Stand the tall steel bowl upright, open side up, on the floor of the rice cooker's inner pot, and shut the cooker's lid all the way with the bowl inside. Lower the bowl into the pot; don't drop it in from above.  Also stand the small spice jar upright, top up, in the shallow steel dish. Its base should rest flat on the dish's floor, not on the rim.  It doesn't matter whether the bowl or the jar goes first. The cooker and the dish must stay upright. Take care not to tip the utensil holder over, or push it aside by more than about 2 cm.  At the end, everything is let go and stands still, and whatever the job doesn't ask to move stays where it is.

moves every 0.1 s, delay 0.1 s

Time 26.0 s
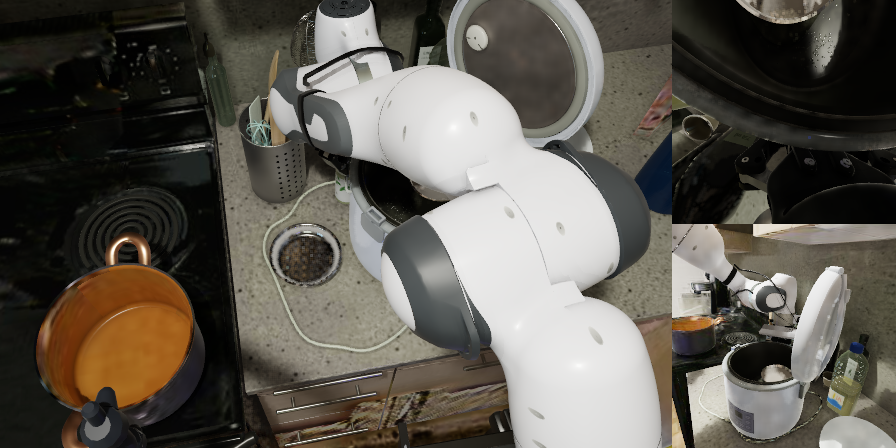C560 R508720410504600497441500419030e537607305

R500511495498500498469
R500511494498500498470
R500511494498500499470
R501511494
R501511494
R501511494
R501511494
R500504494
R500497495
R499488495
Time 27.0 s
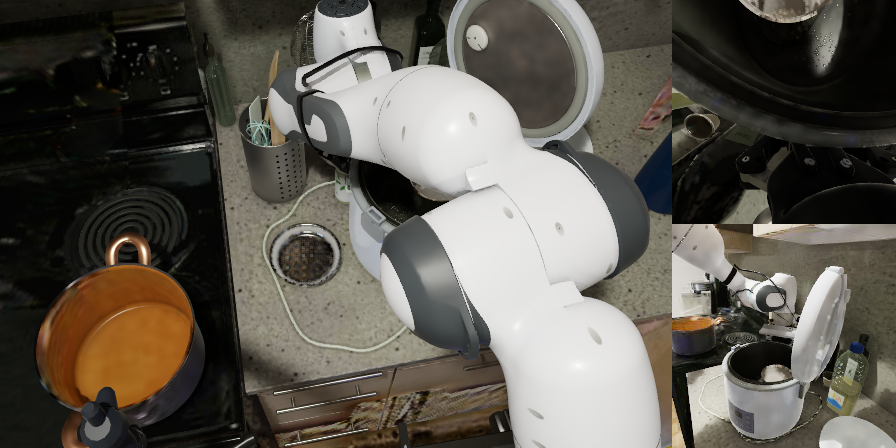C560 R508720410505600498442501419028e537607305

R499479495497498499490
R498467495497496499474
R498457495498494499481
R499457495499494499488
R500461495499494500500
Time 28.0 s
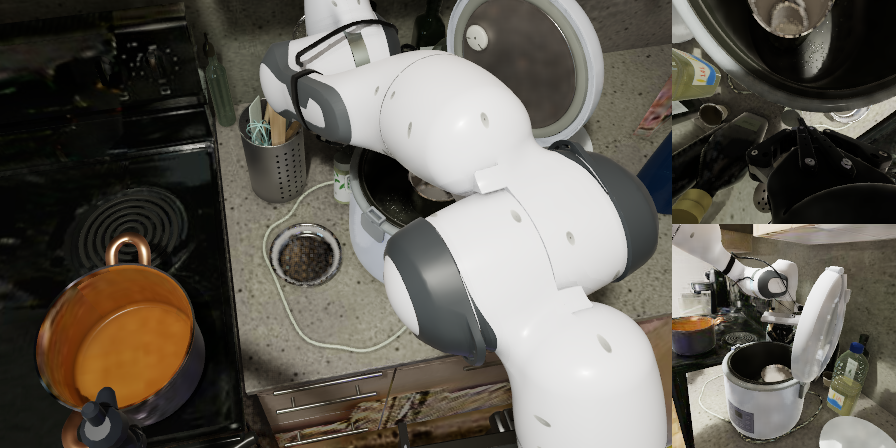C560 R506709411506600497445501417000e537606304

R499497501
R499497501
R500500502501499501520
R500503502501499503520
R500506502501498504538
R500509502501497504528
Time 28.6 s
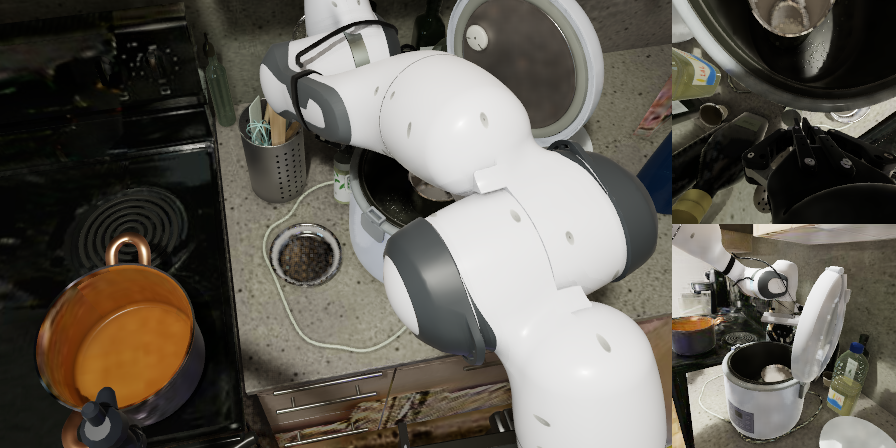C560 R506710411506600497445501417017e537606304

R500510501501497505538
R499510500501496506529
R498510499501496507540
R498510498500496508530
R497511498500497507527
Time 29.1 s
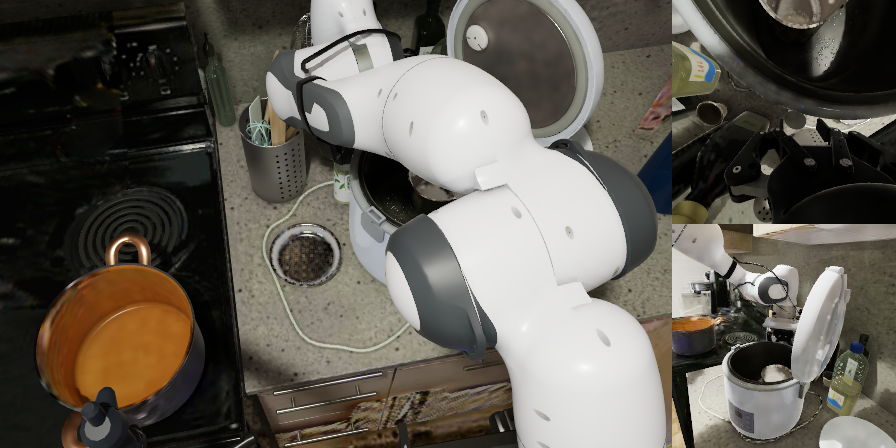C560 R507714412504600499447501415070e538607305

R497512498500498507517
R496513498500499506508
R496514497500499505500
R496511497500499504500
R496509497500499504500
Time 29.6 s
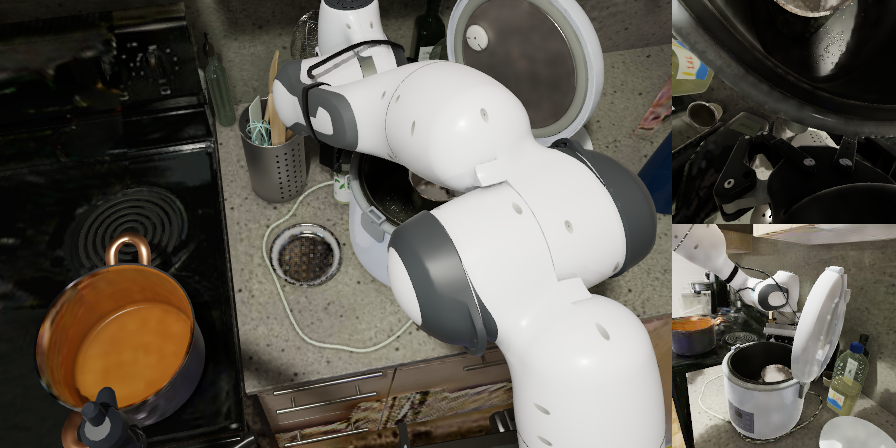C560 R507719412502600500448501415087e538607306

R496508498500499504500
R496508498500499505500
R497506498500499505500
R497506498500499505500
R497506498500499504500
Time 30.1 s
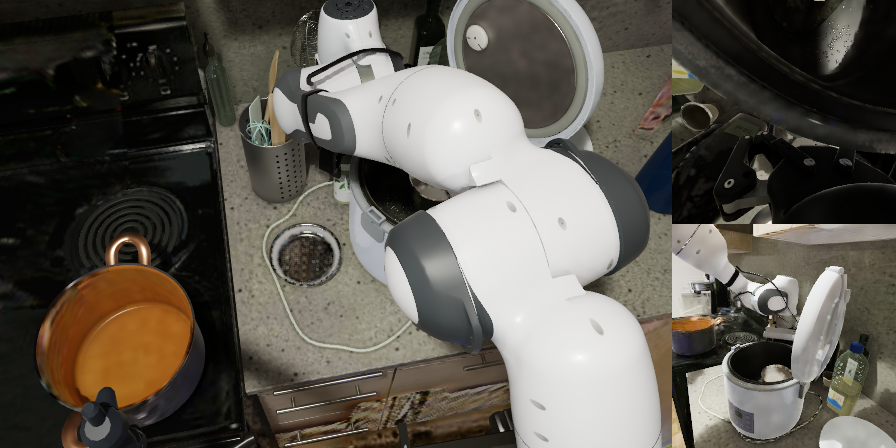C560 R507722412502600500448501414087e538609307

R496504498499499504500
R496502498499499504500
R496500498500499504500
R496499499500499504500
R496499499500499504500
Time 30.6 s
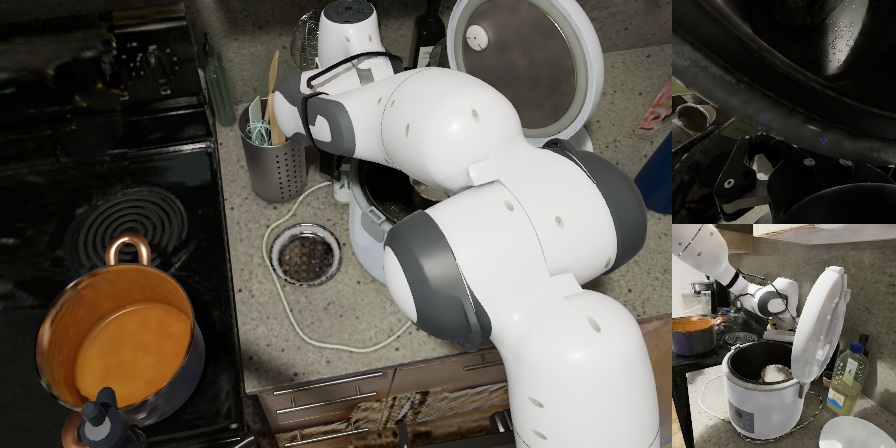C560 R507723412502600499448500414087e538609308

R497499499500499504500
R497499499500499504500
R497499499500499504500
R497499499500499504500
R497499499500499504500
R497499498500499504500
R498499498
R499499497
R499498497
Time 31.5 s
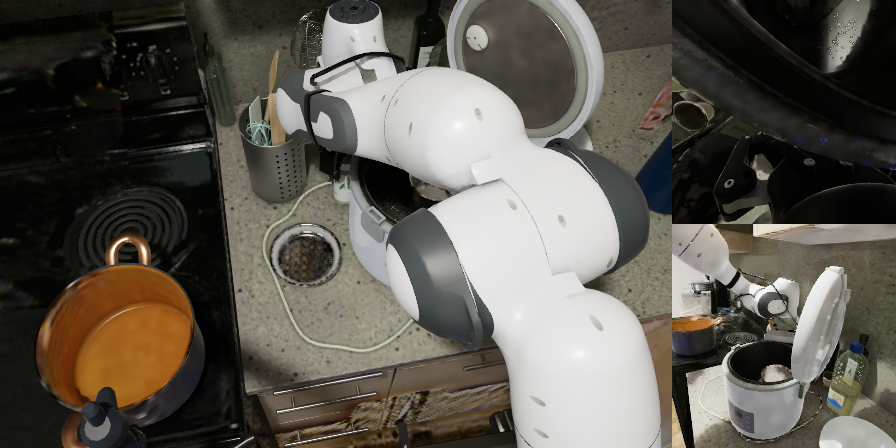C560 R507723413499600500449499414087e538609308

R499498497
R499498497
R499498497500500501460
R500498497500500501460
R500498497500500500460
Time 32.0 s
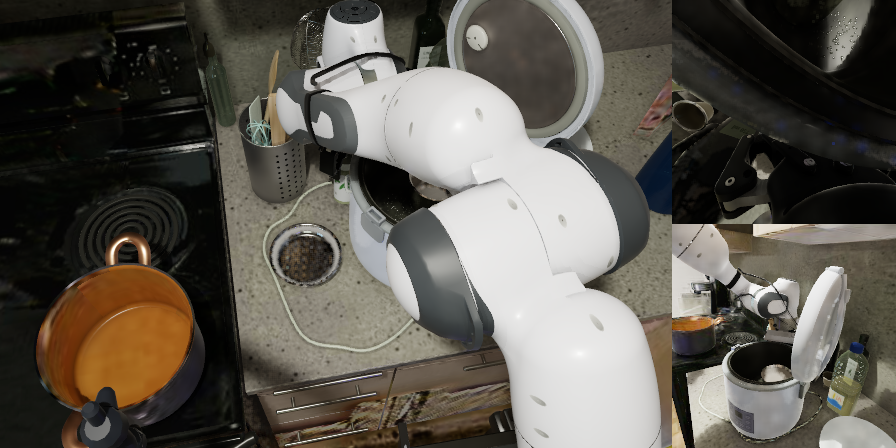C560 R506724413498600500449499414074e538609308

R500497497500500500460
R500497497500500500460
R500497497500500500460
R500497497500500500460
R500497497500500500460
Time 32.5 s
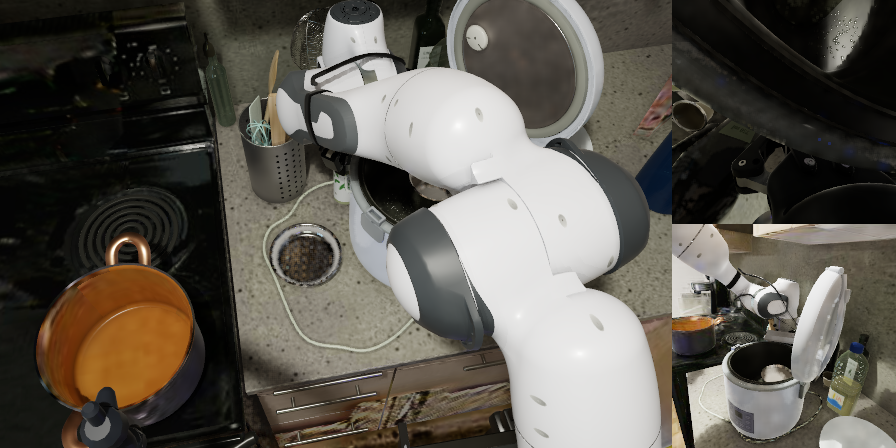C560 R506724413498600500449499414042e538609308

R500497497500500500460
R500497497500500500460
R500497497
R500497498
R500498500
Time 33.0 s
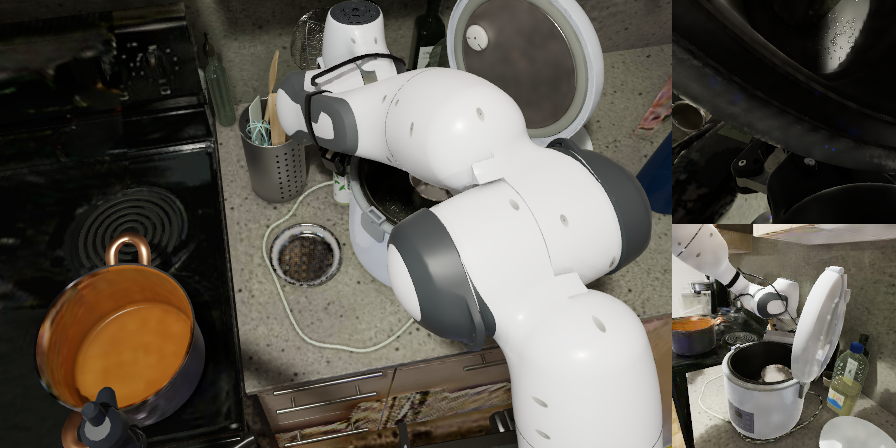C560 R506723412498600499449499414042e538609307

R500498500
hold
hold
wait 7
R501500501500501500514
R501500501500501500514
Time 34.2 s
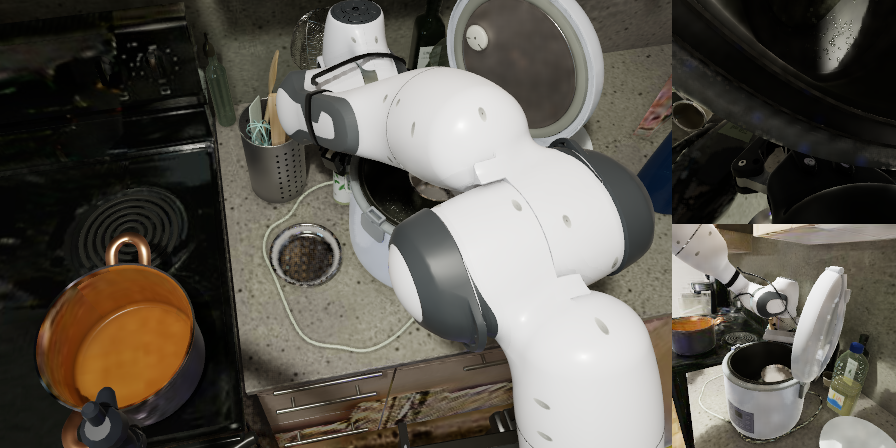C560 R506723412498600500449499414042e538608307

R501500501500501500514
R501501500500501500508
hold
R501502500
R501502500
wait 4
R501501498498501499500
R501501495498500498500
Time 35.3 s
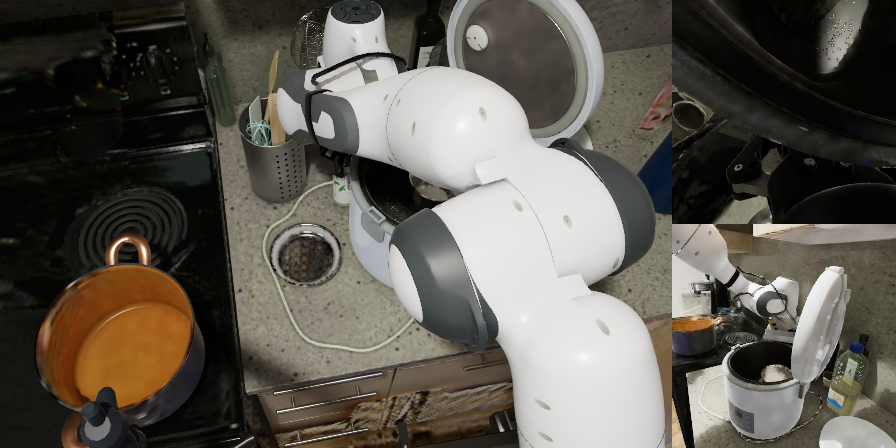C560 R506723412498600500449499414056e538608307

R500501493497500497500
R500500490496500497500
R500500488495500496500
R501500487495500495500
R502499488495500495500
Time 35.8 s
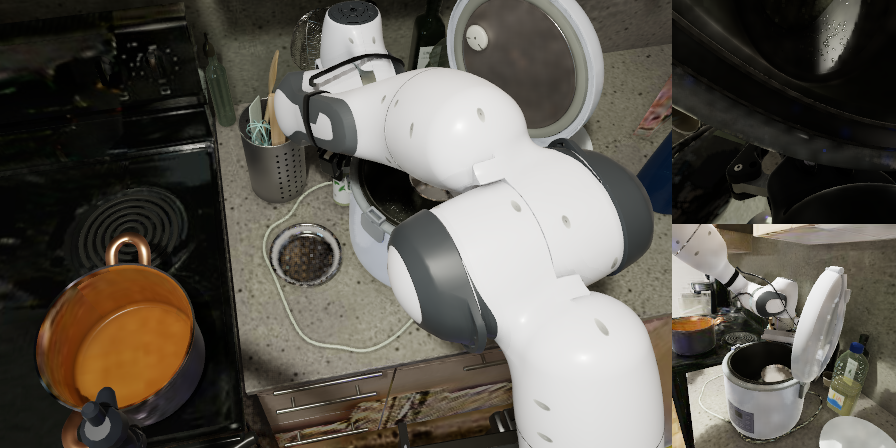C560 R505723410498600497449497414056e538608307

R503498490495499495500
R505498493496499495500
R505497496497499496500
R505496499498499496500
R505496500499499496500
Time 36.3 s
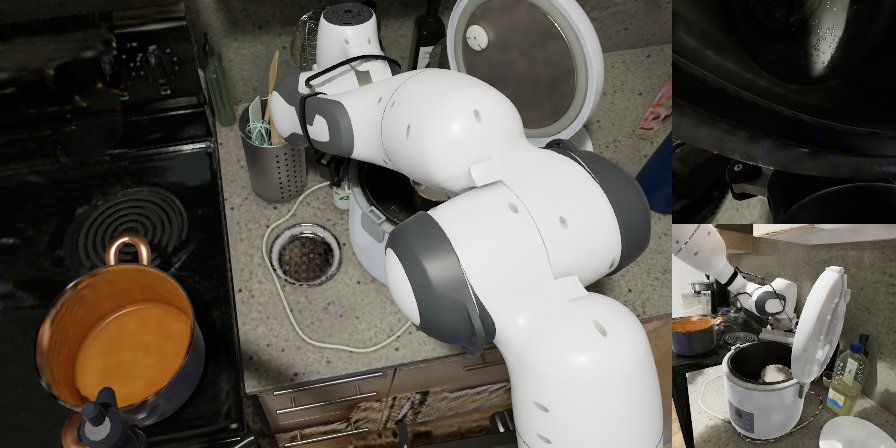C560 R505724407500600494448495415056e538608307

R505496500499499496500
R504496500499499496500
R504496499499499496500
R504496499499499496500
R504496499499499496500
R505497500499499496500
R505497500499499496500
R504497500499499497500
R503497500499500497500
R503497500498500497500
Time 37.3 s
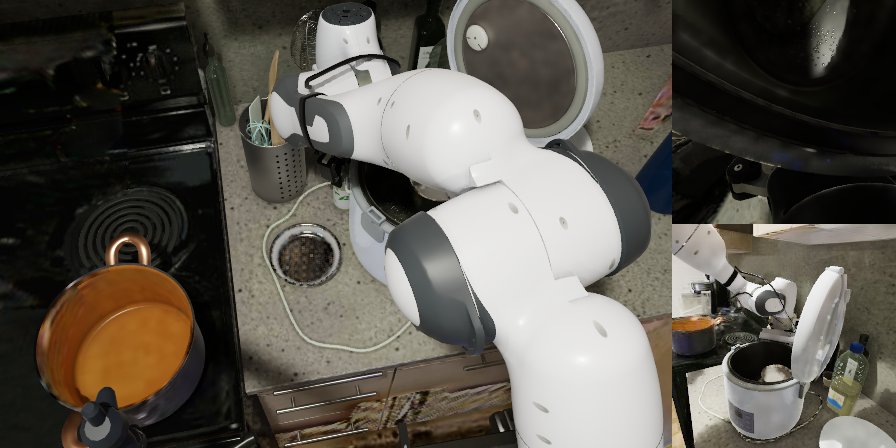C560 R506724407501600494448495414056e538608306

R503497500498499497500
R502497500499499497500
R502498501
R502498501
R502498501
R503498501
R503498501
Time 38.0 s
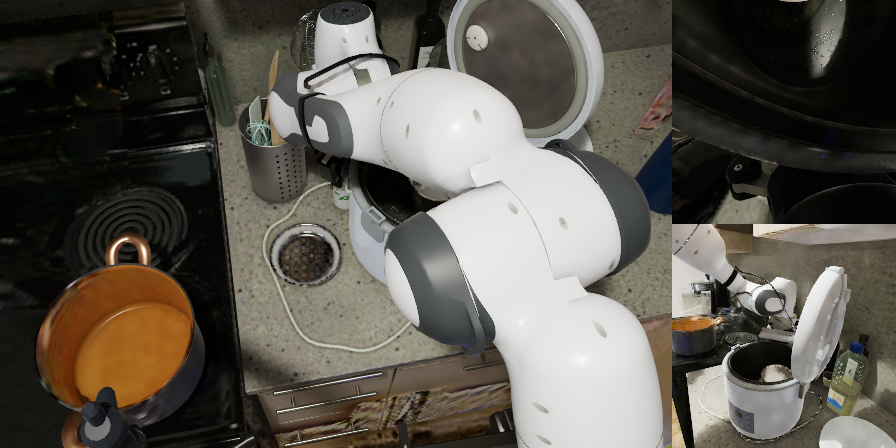C560 R506723406502600494449495414056e537608306

R502498501
R501498501
R501499501
hold
hold
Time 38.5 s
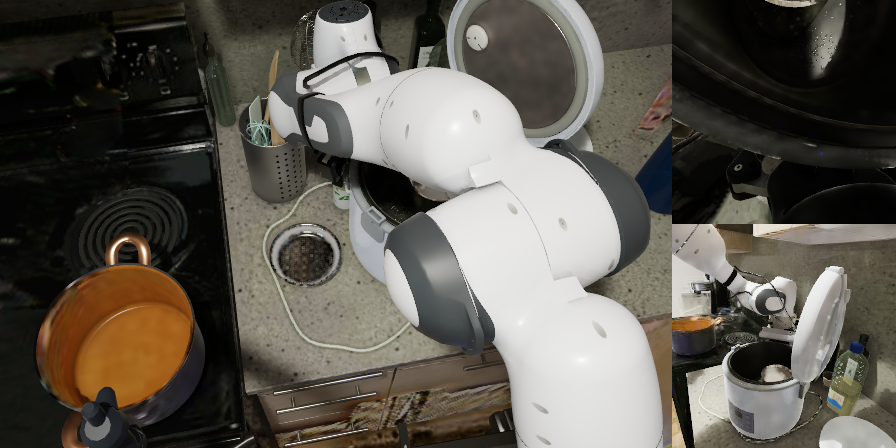C560 R506723406503600493449496414056e537608306

hold
R502500501499500499494
R502500500499500498494
R502501501499500499460
R501501501499500499460
R500502501500500500460
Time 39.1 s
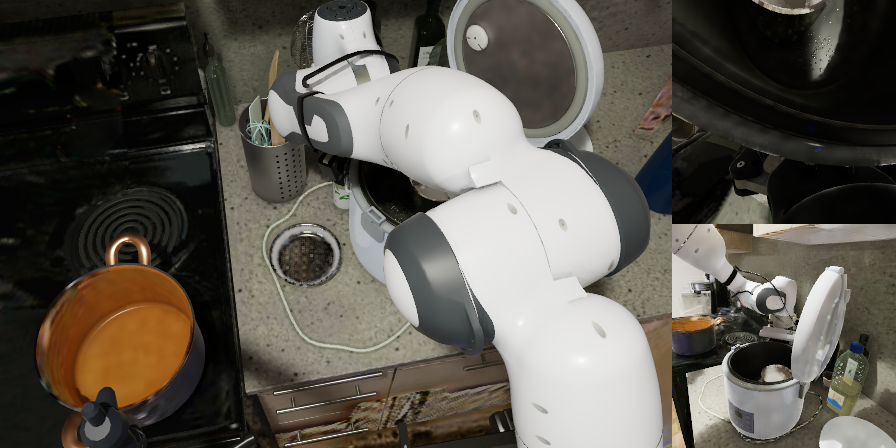C560 R507722406504600493449495414044e537608306

R500503501500500500460
R499504500500500500460
R499504500500500500460
R499504500
R499504500
R499504500
R499504500
R499499500
R499495501
R499489501
R498484501
R498473502
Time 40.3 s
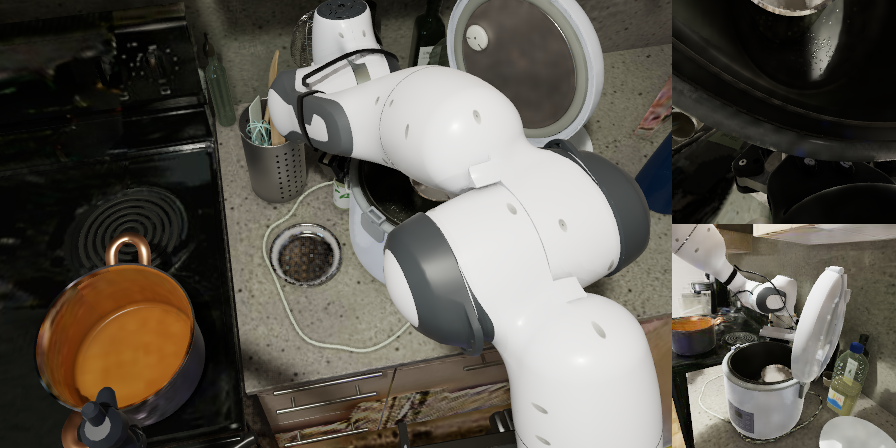C560 R506722406504600493449496414040e537607306

R498464502501498501490
R498455501502498502490
R499450500502497503490
R499455499502497503490
R500461498502496502490
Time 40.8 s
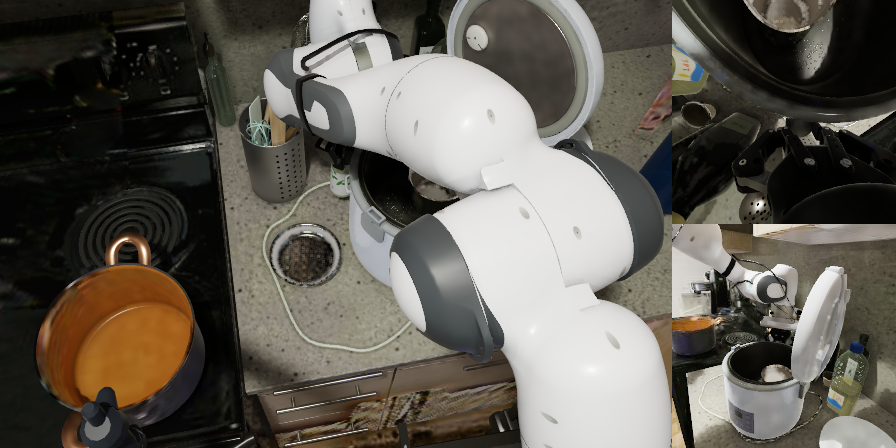C560 R505710408503600495449497414040e539605304

R501474498501496502490
R501485497500497501490
R501492497500497501490
R501494497499497501490
R501494497500497501490
